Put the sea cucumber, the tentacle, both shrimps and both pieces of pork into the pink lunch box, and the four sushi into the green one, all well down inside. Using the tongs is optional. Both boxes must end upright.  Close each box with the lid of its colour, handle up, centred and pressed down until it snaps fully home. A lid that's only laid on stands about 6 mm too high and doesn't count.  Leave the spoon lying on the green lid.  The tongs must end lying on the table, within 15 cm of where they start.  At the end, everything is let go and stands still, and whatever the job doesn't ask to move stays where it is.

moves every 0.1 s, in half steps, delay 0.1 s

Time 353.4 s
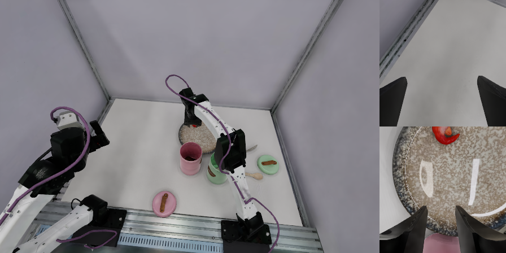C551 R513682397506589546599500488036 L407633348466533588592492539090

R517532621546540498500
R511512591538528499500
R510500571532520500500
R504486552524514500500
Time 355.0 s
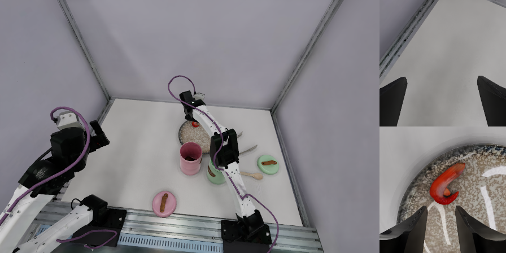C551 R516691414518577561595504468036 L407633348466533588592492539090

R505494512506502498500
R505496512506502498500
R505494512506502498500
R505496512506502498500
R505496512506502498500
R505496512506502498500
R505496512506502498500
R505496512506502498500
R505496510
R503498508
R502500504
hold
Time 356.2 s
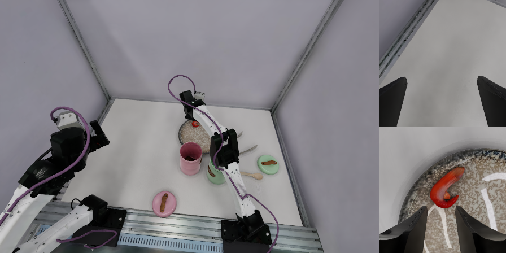C551 R516690415519576563594504467036 L407633348466533588592492539090

hold
R504512504500502500531
R507522508500502500531
R509538511498504498522
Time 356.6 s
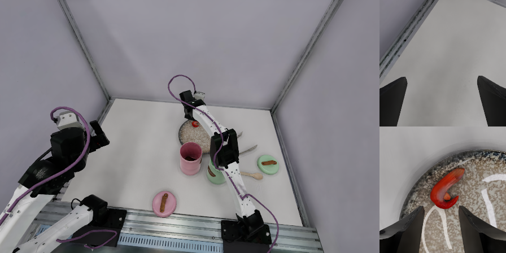C551 R516690416519575563594504467055 L407633348466533588592492539090

R511556511498506498500
R509566507
R504562506
R500544504
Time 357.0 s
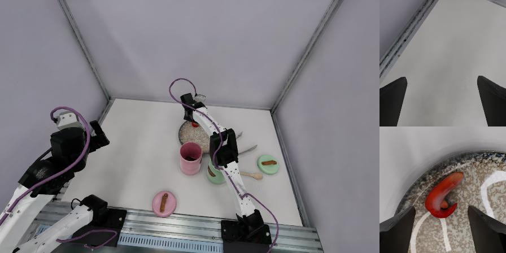C551 R518697417521576562594502465067 L407633348466533588592492539090

R498534504
R496518506
R498512504
R498506502
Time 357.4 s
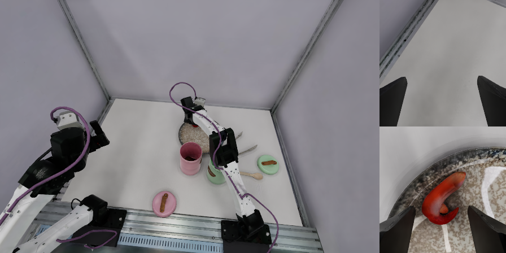C551 R518702417521576562594503465067 L407633348466533588592492539090

R500508500
R500508498
R500508498
R502510496
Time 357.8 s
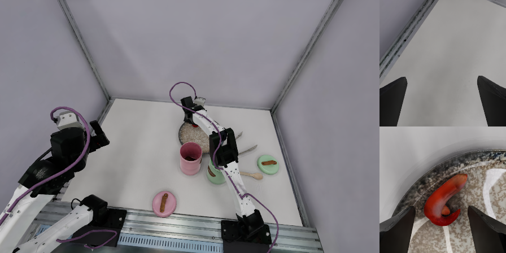C551 R518701417521575563594504465067 L407633348466533588592492539090

R502510496
R502510496
R502508496
R500506498
R500506498
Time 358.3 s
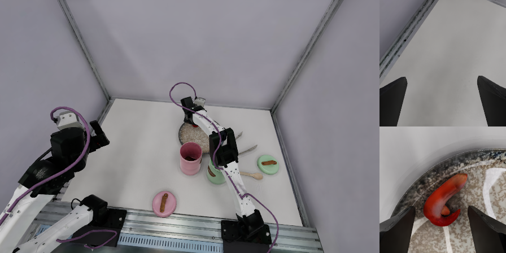C551 R518702417521575563593503465067 L407633348466533588592492539090

R500504498
hold
hold
R500504498
R500504498
hold
R500504498
hold
hold
R500504498
R500504498
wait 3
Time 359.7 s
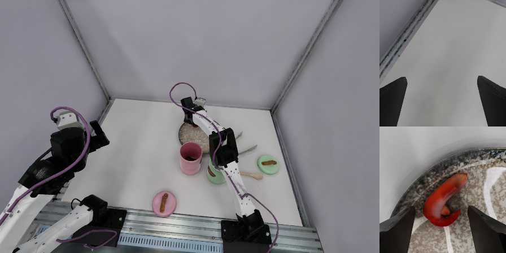C551 R518702417521575562593504464067 L407633348466533588592492539090

hold
R506498498500500500490
R512500495500500500490
R513500493500500500492
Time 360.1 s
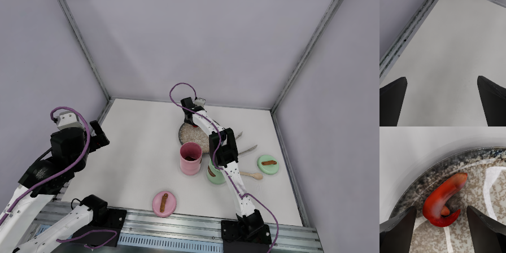C551 R518703417521575562593504464064 L407633348466533588592492539090

R516494495
R523496492
R500500500500500500500
hold
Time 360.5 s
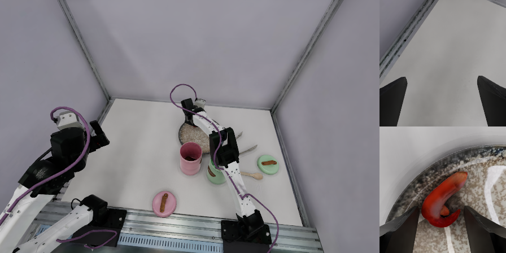C551 R518704417521575563593505464057 L407633348466533588592492539090

hold
hold
hold
hold
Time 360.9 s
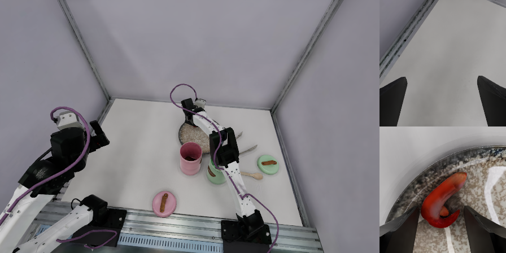C551 R518704417521575563593505464057 L407633348466533588592492539090

hold
hold
R500500500500500500460
R500500500502500500460
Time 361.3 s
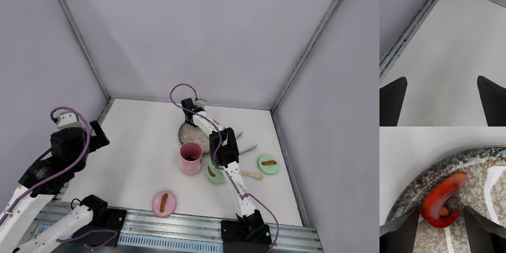C551 R518704417521575563593504464051 L407633348466533588592492539090

R500498500502500500460
R500498500502500500460
R502498502502500502460
hold
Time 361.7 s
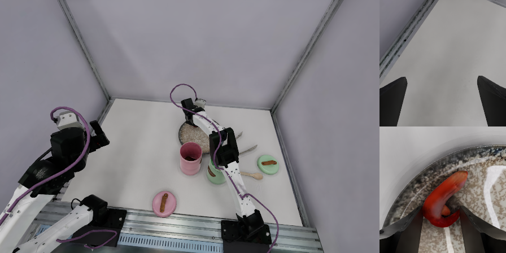C551 R518704417521575563593504464046 L407633348466533588592492539090

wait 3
R500484502
R498470500502500500490
R496438500502498498490
R496404502504498496490
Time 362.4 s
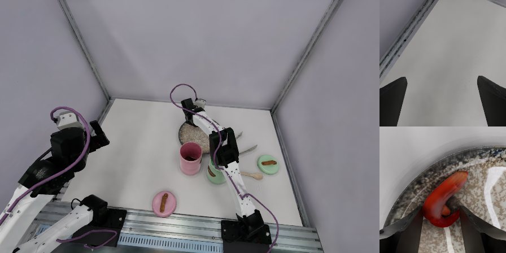C551 R518704417522575563593504463046 L407633348466533588592492539090

R490366481500488500490
R490348455494478502490
R486360403478462500490
R474352370472446502490
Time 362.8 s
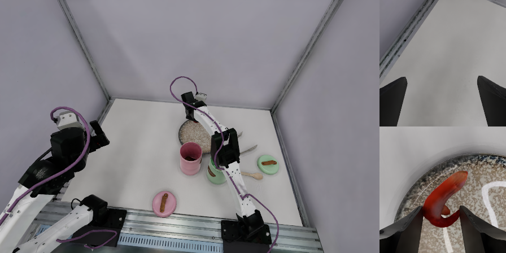C551 R519691415520576562594504466046 L407633348466533588592492539090

R466358344470434504490
R455374331470426504490
R448396323472422504490
R448410323476420502490
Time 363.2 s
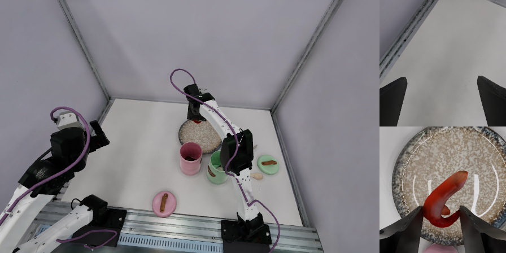C551 R518671396505583555599502489046 L407633348466533588592492539090

R454424319480418502490
R458426319484416501490
R465444328486418499490
R467458338486422499490
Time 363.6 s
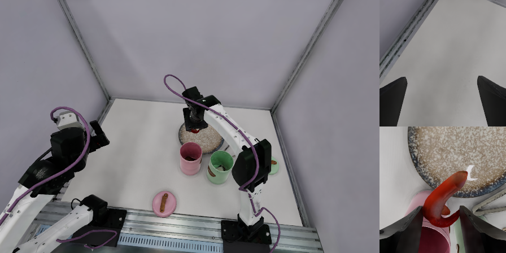C551 R513661372488588545597501523046 L407633348466533588592492539090

R472486366482432497490
R477508385477442494490
R482512417482456495490
R487512435484466497490
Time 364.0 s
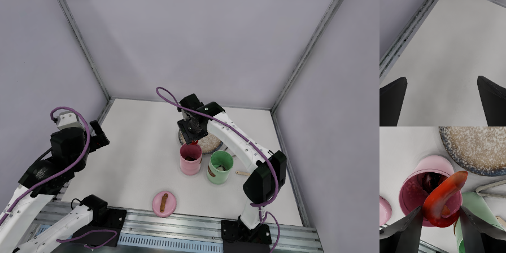C551 R510659356479592534587502548046 L407633348466533588592492539090

R490498453490476501490
R489486467496482504490
R490482473498486506490
R488482475498488506490
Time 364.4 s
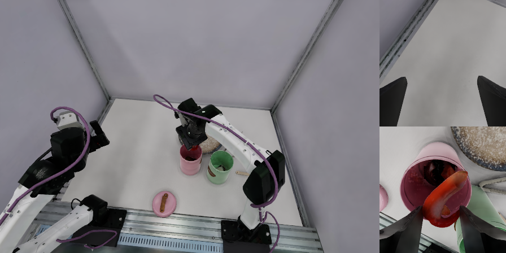C551 R510661352480594528584502554046 L407633348466533588592492539090

R488482477498488506490
R488484479498488506490
R488484479498488506490
R488484479498488506490
R488484479498490506490
R488484479498490506490
R488484479498490504490
R488484479498490506490
R488484479498490506490
R488484479498490506490
R488484479498490506490
R488484479498490506490
R488484479498490506490
R488484479498490506490
R488484479498490506490
R488484481498490504490
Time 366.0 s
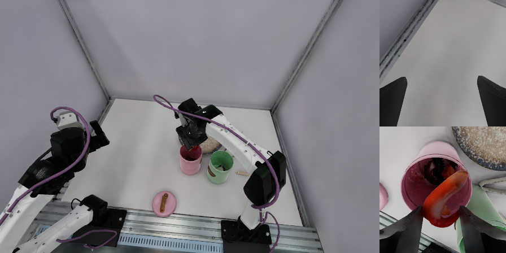C551 R510661351479594528584502555046 L407633348466533588592492539090

R493488487500492502490
R497496492
hold
hold
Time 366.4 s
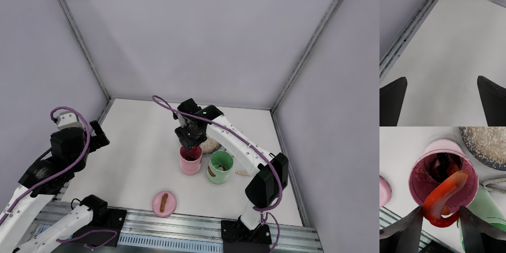C551 R509659349477593527581503558046 L407633348466533588592492539090

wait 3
R496512500
R494526500
R492544505494498498490
R489552511492498495490
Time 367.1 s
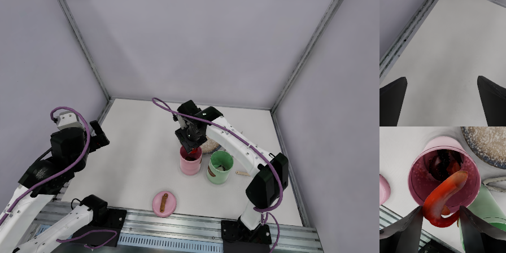C551 R510662348478594525581503559046 L407633348466533588592492539090

R489556517487500491490
R493572519481500485490
R495580518477500482490
R499572516475502482490
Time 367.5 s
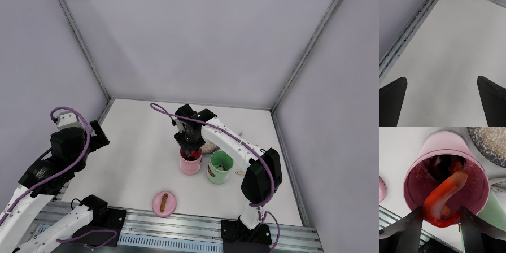C551 R509670348483597518580503559046 L407633348466533588592492539090

R501550516481502485490
R505536514485502489490
R507520510489502493490
R507510510494504494490
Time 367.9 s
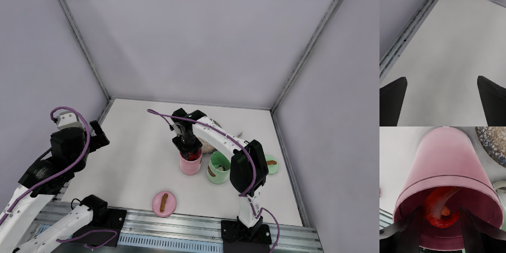C551 R508678348489599509580503560046 L407633348466533588592492539090

R505506512496504496490
R505506512
R505506514
R505506512
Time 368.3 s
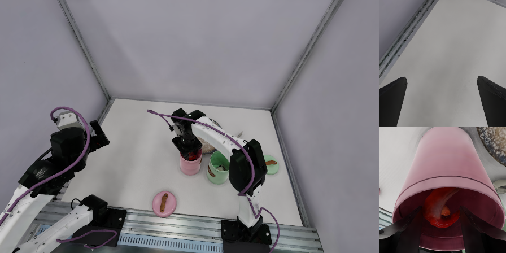C551 R509678348491599508580503560046 L407633348466533588592492539090

R505506512
R505508512
R505508514
R505508514
R505508514
R503508512
R503508512
R503508512
R505504510
R505502510
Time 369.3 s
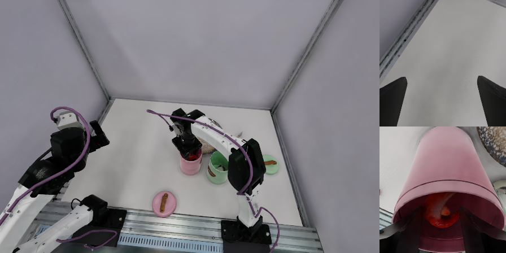C551 R508679348491599507580503560046 L407633348466533588592492539090

R505502510
R505504508
R505504508
R505504510
R505504510
R505504510
R505504508
R505504510
R505504508
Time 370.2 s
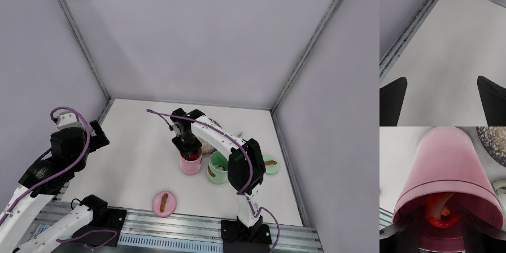C551 R508678349491599507580503560046 L407633348466533588592492539090

R504504506
R504502506
R504502506
R504504506498502500514
R502502506500502500508
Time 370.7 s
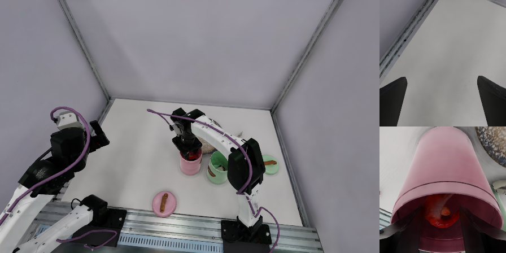C551 R509679349491599507580503560046 L407633348466533588592492539090

R502502504500502500508
R502502504
R502502504
R502502504
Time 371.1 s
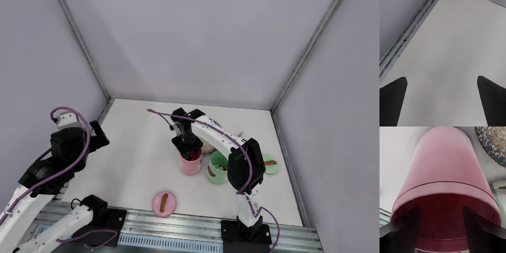C551 R509679349491599507580503560054 L407633348466533588592492539090

R502502504
R500492506
R498480506
R495452510
R493432511
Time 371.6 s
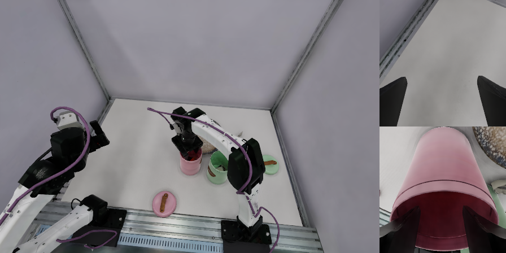C551 R509678349491599507580503559054 L407633348466533588592492539090

R492414503498506498500
R491408489496510496500
R482424447494532494500
R469444412495554492500
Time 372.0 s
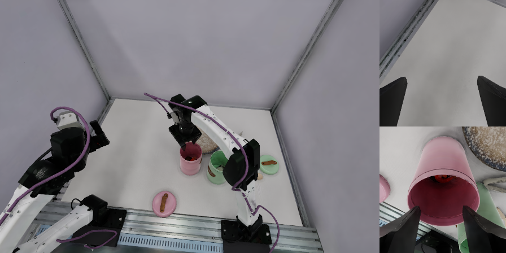C551 R505662354487598512582504557054 L407633348466533588592492539090

R456480379495568492500
R450492371504576494500
R452512377514580497500
R453530391522584500500
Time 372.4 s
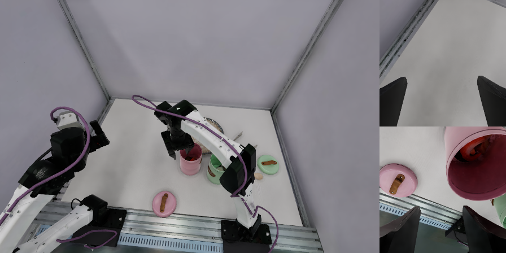C551 R497660336494599511593502536054 L407633348466533588592492539090

R446564402532580504500
R437592411539574507500
R436604425543562511500
R433602439545552515500
